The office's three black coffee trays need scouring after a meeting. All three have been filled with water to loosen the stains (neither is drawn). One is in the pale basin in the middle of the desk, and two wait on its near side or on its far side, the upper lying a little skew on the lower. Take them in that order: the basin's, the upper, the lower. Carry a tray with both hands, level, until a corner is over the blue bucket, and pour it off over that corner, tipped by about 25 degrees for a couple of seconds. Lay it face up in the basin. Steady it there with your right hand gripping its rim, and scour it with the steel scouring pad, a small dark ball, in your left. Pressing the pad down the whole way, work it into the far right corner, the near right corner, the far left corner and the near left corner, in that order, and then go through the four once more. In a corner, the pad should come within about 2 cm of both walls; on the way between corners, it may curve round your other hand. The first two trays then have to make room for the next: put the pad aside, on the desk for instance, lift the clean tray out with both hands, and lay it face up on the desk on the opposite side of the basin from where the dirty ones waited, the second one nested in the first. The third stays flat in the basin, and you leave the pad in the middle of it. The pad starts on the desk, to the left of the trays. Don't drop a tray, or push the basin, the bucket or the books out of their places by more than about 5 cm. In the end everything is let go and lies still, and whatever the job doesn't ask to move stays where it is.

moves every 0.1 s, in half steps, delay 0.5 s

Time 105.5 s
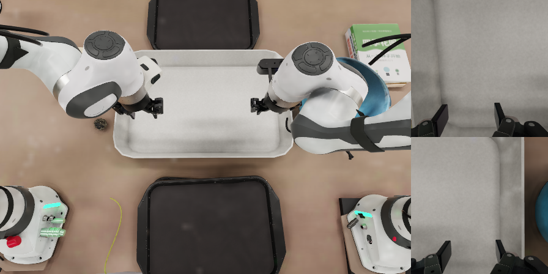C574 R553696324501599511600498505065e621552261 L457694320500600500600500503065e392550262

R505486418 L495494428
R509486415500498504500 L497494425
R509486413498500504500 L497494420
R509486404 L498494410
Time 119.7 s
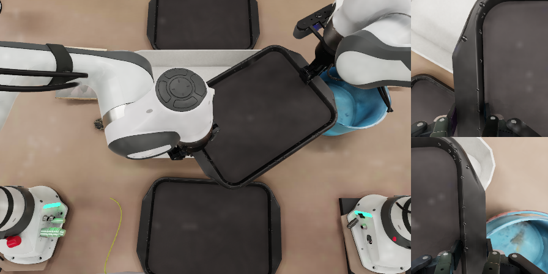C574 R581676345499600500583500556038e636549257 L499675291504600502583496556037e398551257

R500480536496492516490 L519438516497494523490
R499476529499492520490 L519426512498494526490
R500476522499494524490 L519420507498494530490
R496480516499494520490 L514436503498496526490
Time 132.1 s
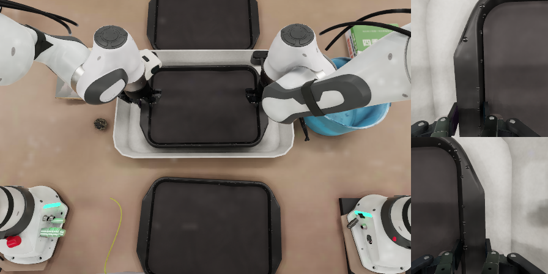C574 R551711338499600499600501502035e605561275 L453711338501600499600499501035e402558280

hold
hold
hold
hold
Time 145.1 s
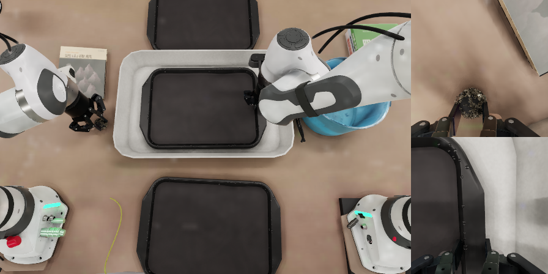C574 R551715338500600498600500502035e603563277 L415715321521597489549499587031e390552274

R504512504
R504512504
R504512504 L497500496
R504512504 L497500496
R504512504 L497500496
R504512504 L497500496
R504512504
R504512504
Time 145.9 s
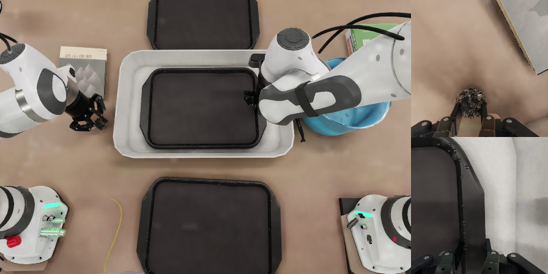C574 R551715338500600498600500502035e603563277 L415715321522597490549498587029e389552273

R504512504
R504512504
R504512504
R504512504 L500474500
R504512504 L500448500
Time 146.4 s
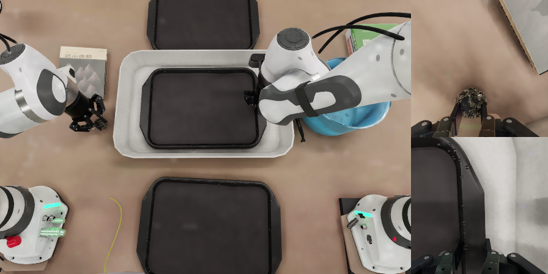C574 R551715338500600498600500502035e603563277 L415715321521597489549499587029e389552273

R504512504 L514410503499498497490
R504512504 L528380503498496495490
R504512504 L550386507499492493490
R504512504 L564404511499490493490
R504512504 L572426513498488495490
R504512504 L558456509497492496490
R504512504 L569476519495492497490
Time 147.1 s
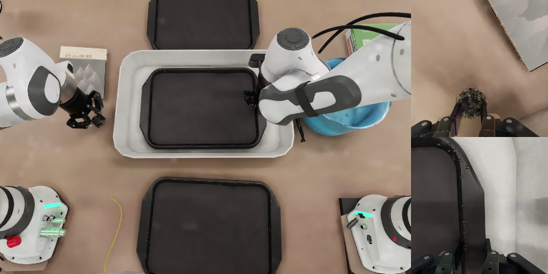C574 R551715338500600498600500502035e603563277 L415709322519598489550500587029e385550268

R504512504 L581492527495492497490
R504512504 L596498532495490497490
R504512504 L586506529493492496490
R504512504 L591512532493490496490
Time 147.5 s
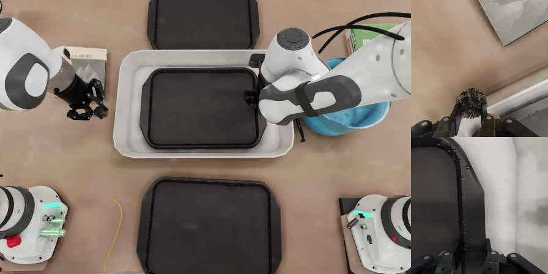C574 R551715338500600498600500502035e603563277 L424695324523597492545497589029e377547255

R504512504 L596516536493490496490
R504512504 L605516541493488496490
R504512504 L591516536495490497490
R504512504 L595518538496490496490
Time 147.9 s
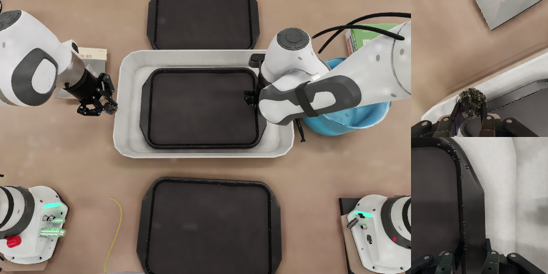C574 R551715338500600498600500502035e603563277 L431691326524597493542496591029e377547255

R504512504 L599518540496488496490
R504512504 L608518544496486496490
R504512504 L594518540496488496490
R504512504 L598520542498488495490
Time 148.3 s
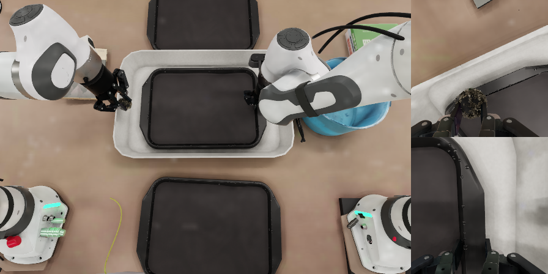C574 R551715338500600498600500502035e603563277 L444690330526596493537497593029e383548260

R504512504 L602522542498488495490
R504512504 L610522543498486495490
R504512504 L595522538496488494490
R504512504 L597524539496488494490
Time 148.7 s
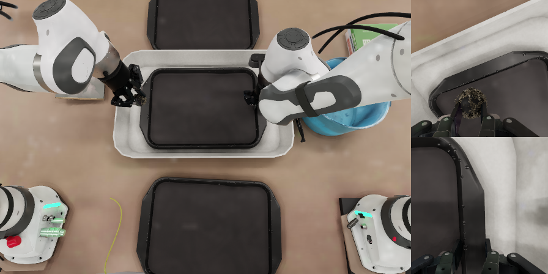C574 R551715338500600498600500502035e603563277 L453690333527596493534497594029e388550264

R504512504 L599524543496488494490
R504512504 L609522545498488495490
R504512504 L597522539498490495490
R504512504 L599524540497490496490
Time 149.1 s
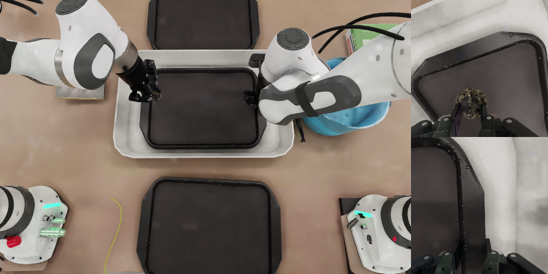C574 R551715338500600498600500502035e603563277 L467690337528596495528497596029e394552270

R504512504 L600526541497488496490
R504512504 L607526546497488496490
R504512504 L590526540499490497490
R504512504 L591528541499490497490
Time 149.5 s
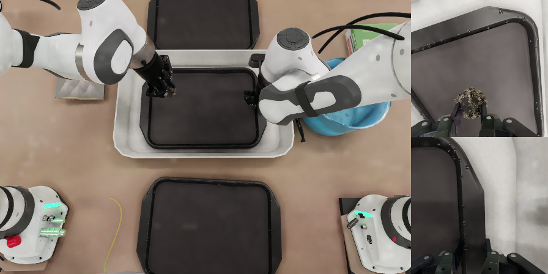C574 R551715338500600498600500502035e603563277 L476689341530595495524497597029e399555273

R504512504 L595528543499490497490
R504512504 L602528546497490496490
R504512504 L586528543498492499490
R504512504 L588530543498490499490
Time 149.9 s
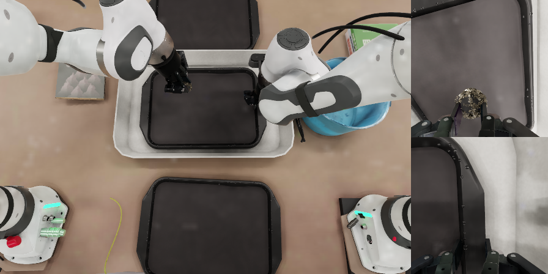C574 R551715338500600498600500502035e603563277 L490689345532595497517497598029e405559277

R504512504 L592530543496490498490
R504512504 L600530545496490498490
R504512504 L584530537496492500490
R504512504 L586538538496492500490
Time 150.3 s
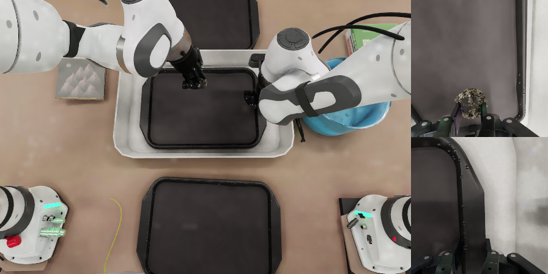C574 R551715338500600498600500502035e603563277 L502689348534594498512497599029e411563281

R504512504 L588544539496492500490
R504512504 L596548541494490499490
R504512504 L579548535495492502490
R504512504 L573568534495494502490
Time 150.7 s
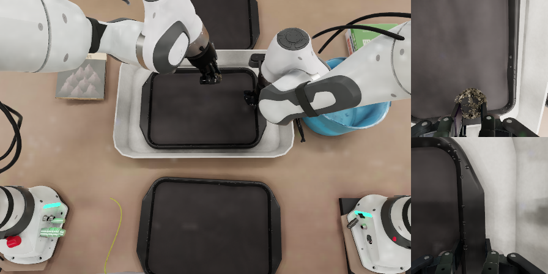C574 R551715338500600498600500502035e603563277 L514689353536593501507496600029e417568284

R504512504 L565588532495494502490
R504512504 L559594529495496502490
R504512504 L546602525
R504512504 L534604521
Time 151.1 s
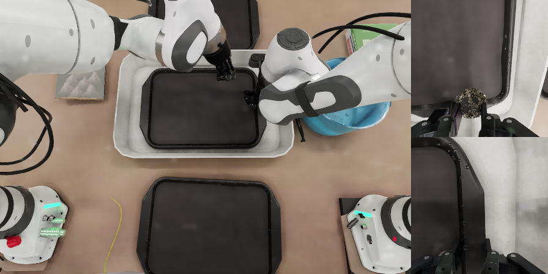C574 R551715338500600498600500502035e603563277 L524690356537593502502496600029e423574286

R504512504 L524594519
R504512504 L520580519
R504512504 L519568520
R504512504 L519560520
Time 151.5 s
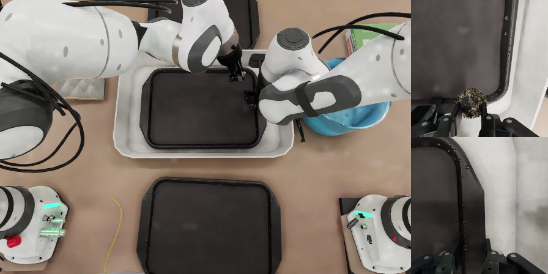C574 R551715338500600498600500502035e603563277 L534697359538593503499498600029e430584289

R504512504 L521556526
R504512504 L522554533
R504512504 L523552536
R504512504 L521550535
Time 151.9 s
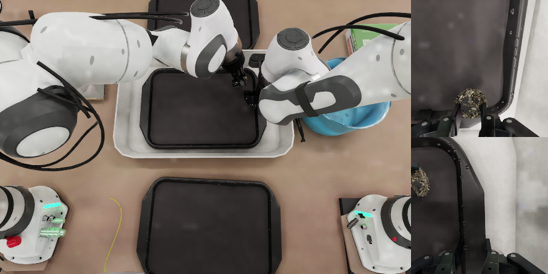C574 R551715338500600498600500502035e603563277 L536706360536593502499499600029e433591291

R504512504 L518548531
R504512504 L511544523
R504512504 L510542521
R504512504 L508540520
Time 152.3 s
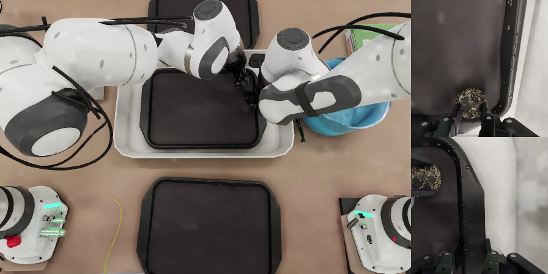C574 R551715338500600498600500502035e603563277 L538710363537593503499498600029e435596293

R504512504 L507540521
R504512504 L507542521
R504512504 L505542518
R504512504 L500540513
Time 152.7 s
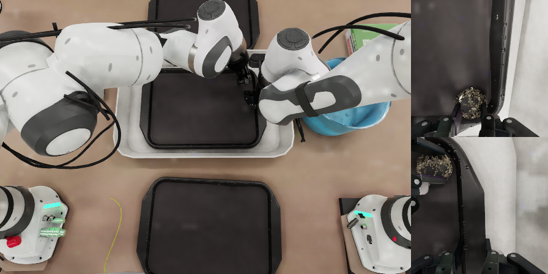C574 R551715338500600498600500502035e603563277 L541713366538593504498497600029e437601294

R505512503 L496540512
R505512503 L495540511
R505512503 L494540513
R505512503 L494540513
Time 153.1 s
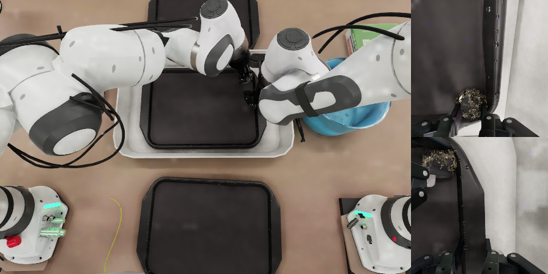C574 R551715338500600498600500502035e603563277 L543713368538593503498497600029e437604295

R505512503 L494538513
R504512502 L494538513
R504512502 L475538492
R504512502 L458540472
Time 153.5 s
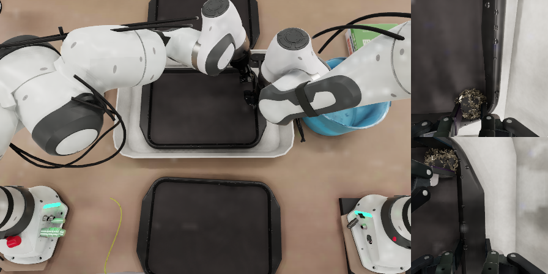C574 R551715338500600498600500501035e603563277 L543713368538593503499497600029e438605295

R504512502 L441540448
R504512502 L425540425
R504512502 L412538403
R504512502 L418540408493502505490
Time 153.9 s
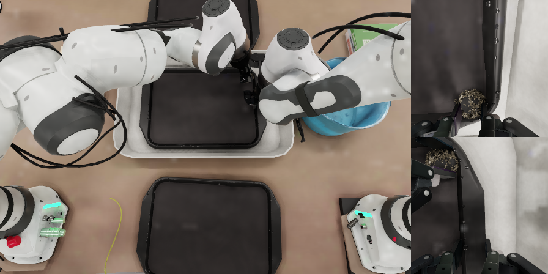C574 R551715338500600498600500501035e603563277 L543713368537593502499498600029e438605295

R504512502 L423540395492502507490
R504512502 L428540384492502507490
R504512502 L432542371495504506490
R504512502 L441540386495504506490
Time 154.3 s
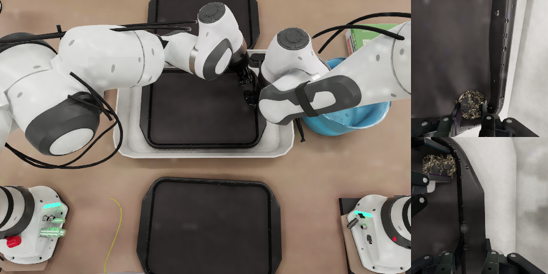C574 R551715338500600498600500501035e603563277 L541714365539592505497496600029e437601294

R504512502 L448542380495504506490
R504512502 L454542377493504505490
R504512502 L459542370493502505490
R504512502 L461542389493502505490
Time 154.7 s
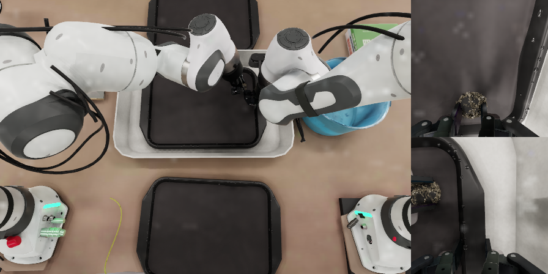C574 R551715338500600498600500501035e603563277 L536714356538592505496496600029e435593291

R504512502 L473542388495502506490
R504512502 L483542386496500504490
R504512502 L493542378494498504490
R504512502 L489544396494498504490
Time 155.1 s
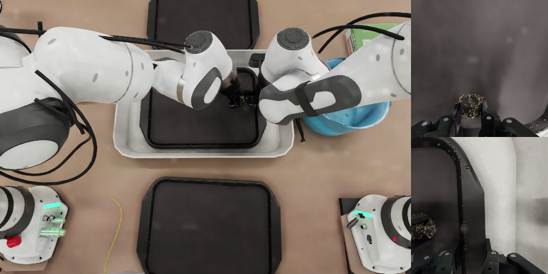C574 R551715338500600498600500501035e603563277 L534714344538592504497496600029e434587286

R504512502 L499544399494498504490
R504512502 L508544403494498504490
R504512502 L506544416494498504490
R504512502 L506544425496498504490
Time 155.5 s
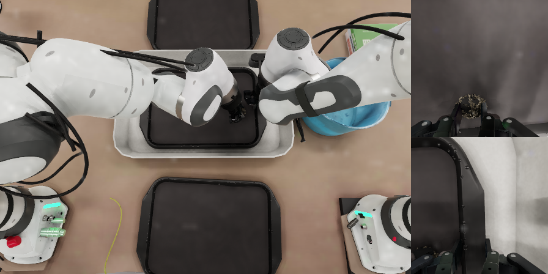C574 R551715338500600498600500501035e603563277 L535714332538592504499496600029e435584281

R504512502 L504544437496498504490
R504512502 L503544448497498505490
R504512502 L505544453497498505490
R504512502 L508544457
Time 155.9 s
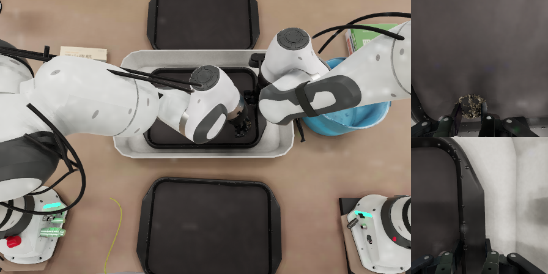C574 R551715338500600498600500501035e603563277 L540714320539592503499497600029e437583276

R504512502 L511544459
R504512502 L490544475497498505490
R504512502 L469544491496500507490
R504512502 L443542507496500509490
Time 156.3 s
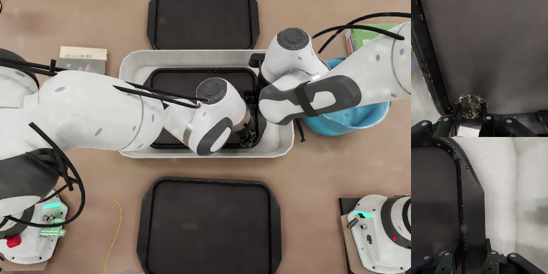C574 R551715338500600498600500501035e603563277 L543714313539592502499498600029e438583273

R504512502 L419542524495500511490
R504512502 L401540538496500513490
R504512502 L382540549496502513490
R504512502 L371540550495502515490
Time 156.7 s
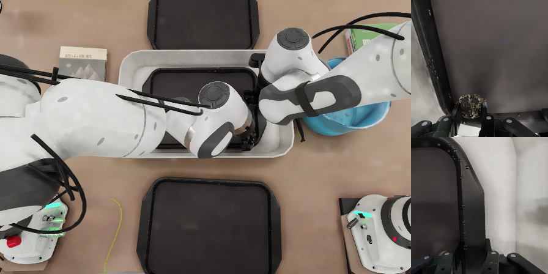C574 R551715338500600498600500501035e603563277 L544714311539592504498497600029e439583271

R504512502 L366540545495502515490
R504512502 L389540525493502514490
R504512502 L389540521493504514490
R504512502 L388540523491504513490
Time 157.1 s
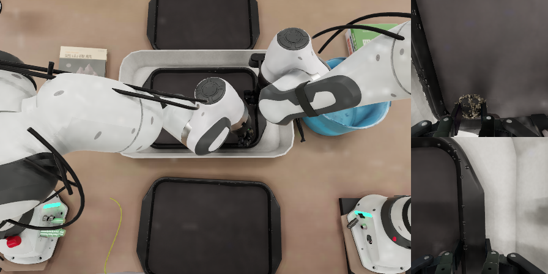C574 R551715338500600498600500501035e603563277 L541714314538592504497497600029e438582272

R504512502 L380538530493504514490
R504512502 L395538522491504513490
R504512502 L390538524493502514490
R504512502 L387538525493502514490
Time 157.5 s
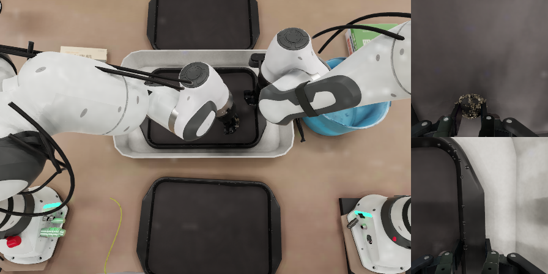C574 R551715338500600498600500501035e603563277 L529714324535594506496495600029e434579276

R504512502 L382536531493504514490
R504512502 L398536521494504513490
R504512502 L395534524494504513490
R504512502 L392534525494504513490
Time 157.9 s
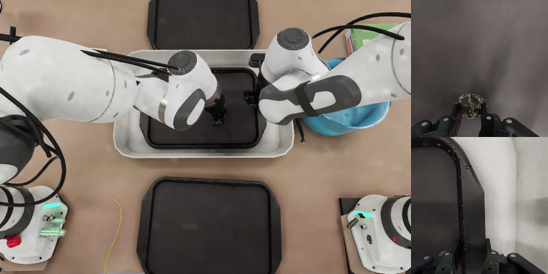C574 R551715338500600498600500501035e603563277 L519714331532595505497496600029e430576279

R504512502 L385534530494504513490
R504512502 L401534520494504513490
R504512502 L397534523494504513490
R504512502 L396534525494504513490
